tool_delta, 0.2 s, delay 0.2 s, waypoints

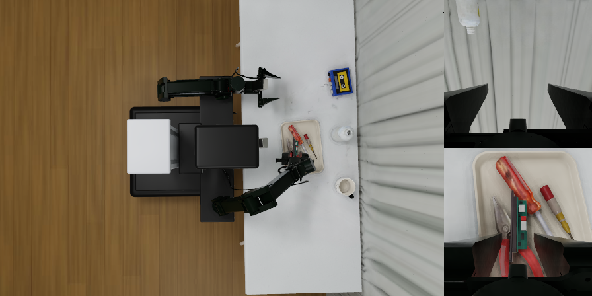R 355 1970 26, 16 86 48, 99 -16 -4, 43. L 250 1786 297, 100 1 -3, 3 1 100, 84. Camera 2009, 1 100 2, 100 -1 0

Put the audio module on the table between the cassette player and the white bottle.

R497502510499501500464 L500500500
